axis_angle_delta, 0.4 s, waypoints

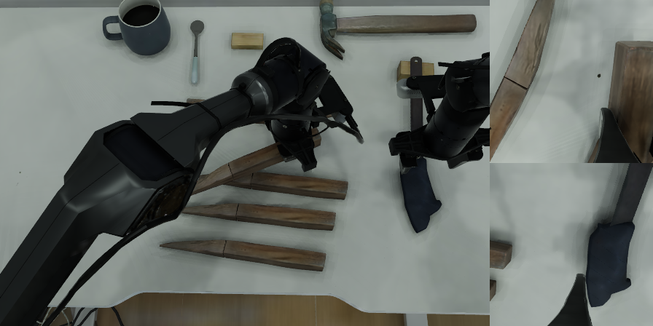R 334 -257 87, 0 0 -100, 10 -100 0, 68. L 372 -44 64, -1 1 -100, -92 -39 0, 27. Camera -5 0 842, 41 3 -91, 0 -100 -3

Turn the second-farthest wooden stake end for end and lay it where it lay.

right gripper: 6.9
left position: 1.3 4.7 0.6; rotation: 0.01 0.00 1.00 52.5; gripper: 0.0
